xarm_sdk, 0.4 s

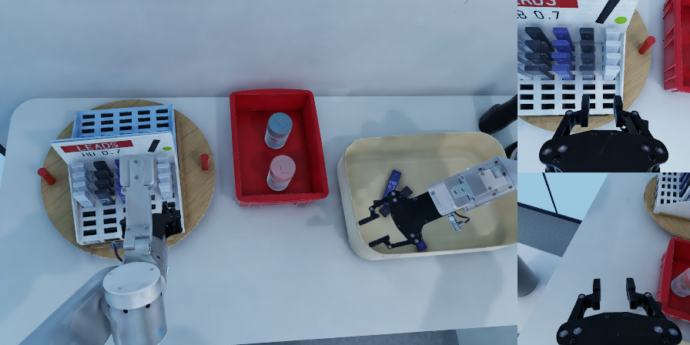R 456 -56 192, -26 79 -55, 93 36 8, 31. L 498 300 171, 65 5 -76, 9 -100 1, 28. Camera 300 203 868, 35 -10 -93, -3 -99 10
right.set_servo_cartesian([456.2, -56.4, 192.4, 171.9, -56.4, 118.1])
right.set_gripper_position(370)
left.set_servo_cartesian([497.9, 300.5, 170.8, 179.3, -40.8, 5.7])
left.set_gripper_position(334)

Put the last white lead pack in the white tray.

right.set_servo_cartesian([456.3, -56.4, 192.3, 172.0, -56.4, 118.0])
left.set_servo_cartesian([473.2, 306.9, 175.7, 179.0, -45.7, 5.9])
left.set_gripper_position(332)
